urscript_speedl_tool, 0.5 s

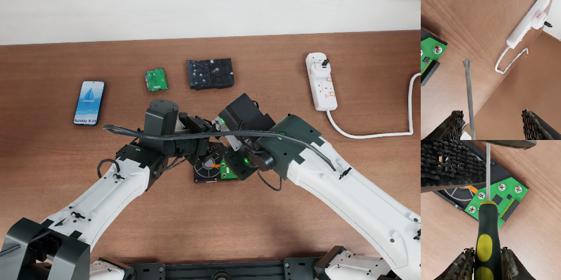R 64 620 196, -16 96 22, 79 -1 62, 19. L 16 643 258, 79 51 35, 22 -75 62, 48. Camera 788, -1 93 36, 100 1 0

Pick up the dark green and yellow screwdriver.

speedl(in_tool([0.000, 0.000, 0.000, 0.00, 0.00, 0.00]), a=5) # right
rq_move(255) # right
speedl(in_tool([0.001, -0.001, -0.001, 0.00, 0.01, 0.00]), a=5) # left
rq_move(124) # left
